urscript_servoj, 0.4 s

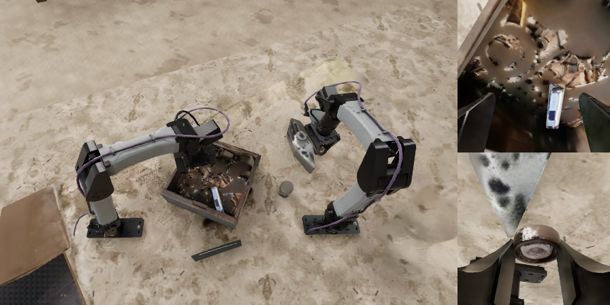R joints 5 95 74 -67 0 -14, 266 -381 111, 3 0 -100, 33 -94 1, 41. L joints -58 109 94 -70 -13 -74, 198 88 116, 23 6 -97, 27 -96 1, 86. Camera -157 -30 919, 46 0 -89, -1 -100 -1
servoj([0.0956, 1.6528, 1.2956, -1.1767, -0.0007, -0.2366]) # right
rq_move(135) # right
servoj([-1.0151, 1.9071, 1.6320, -1.2157, -0.2267, -1.2850]) # left
rq_move(2) # left

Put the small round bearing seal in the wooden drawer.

servoj([0.2895, 1.6820, 1.4154, -1.2888, -0.0032, -0.1598]) # right
rq_move(192) # right
servoj([-0.8528, 1.8241, 1.6689, -1.2552, -0.2117, -1.0829]) # left
rq_move(1) # left
